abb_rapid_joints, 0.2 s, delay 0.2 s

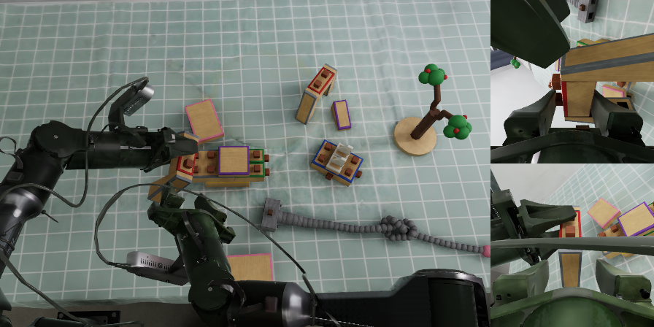R joints 84 96 -71 -65 57 -36, 210 83 212, 80 30 -52, -14 -76 -64, 56. L joints -10 83 -58 -58 57 14, 300 87 201, 24 -75 -61, 4 64 -77, 42. Camera 3 -12 856, 38 -1 -93, -3 -100 0
T_ROB_R: MoveAbsJ [84.2,96.0,-71.5,-65.1,57.3,-36.1], vmax, fine, tool0;
T_ROB_R: g_MoveTo 55.6;
T_ROB_L: MoveAbsJ [-9.9,82.6,-58.5,-58.4,57.4,13.9], vmax, fine, tool0;
T_ROB_L: g_MoveTo 42.5;

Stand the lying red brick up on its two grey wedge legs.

T_ROB_R: MoveAbsJ [83.0,96.7,-71.9,-65.2,55.8,-37.2], vmax, fine, tool0;
T_ROB_L: MoveAbsJ [-9.9,82.6,-58.7,-58.6,57.6,14.2], vmax, fine, tool0;
T_ROB_L: g_MoveTo 0.0;
